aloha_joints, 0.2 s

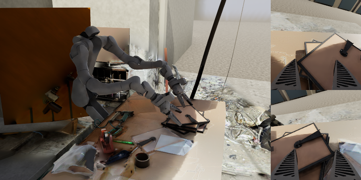R joints -37 -31 -21 -82 60 -56 -11, 750 -178 115, 69 30 -66, 18 -95 -24, 120. L joints 28 20 30 -71 -52 54 6, 764 69 108, 64 -38 -67, -31 -92 23, 119. Camera 972 -1663 854, -32 88 -34, 94 34 0
[0.489, 0.349, 0.520, -1.238, -0.914, 0.946, 0.111, 0.99, -0.641, -0.534, -0.368, -1.424, 1.046, -0.971, -0.199, 1.00]

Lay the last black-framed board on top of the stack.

[0.488, 0.352, 0.525, -1.227, -0.923, 0.939, 0.068, 0.98, -0.638, -0.536, -0.375, -1.415, 1.048, -0.967, -0.166, 0.99]
